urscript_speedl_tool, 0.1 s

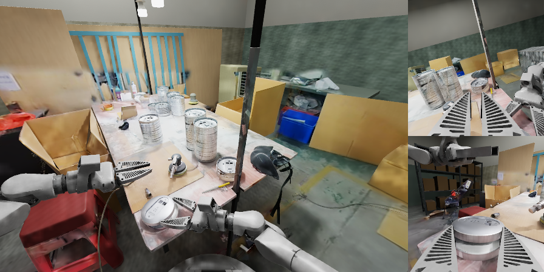R -149 602 432, -94 16 29, 30 0 96, 102. L -224 421 488, 85 19 50, 44 27 -86, 22. Base. Camera 640, -1 50 87, 100 1 0

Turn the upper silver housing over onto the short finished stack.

speedl(in_tool([0.099, 0.073, -0.070, -0.24, 0.18, 0.02]), a=5) # right
rq_move(132) # right
speedl(in_tool([0.000, 0.000, 0.000, 0.00, 0.00, 0.00]), a=5) # left
rq_move(209) # left
set_base([0.000, 0.000, 0.00])
